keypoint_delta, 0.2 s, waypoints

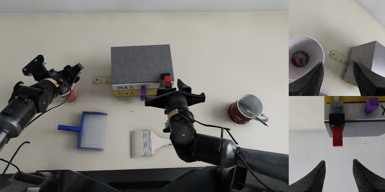R 90 614 276, -6 49 87, -100 1 -7, 45. L -228 667 327, 12 75 64, 78 -47 41, 50. Camera 848, 2 93 36, 100 -2 0

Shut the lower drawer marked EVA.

done
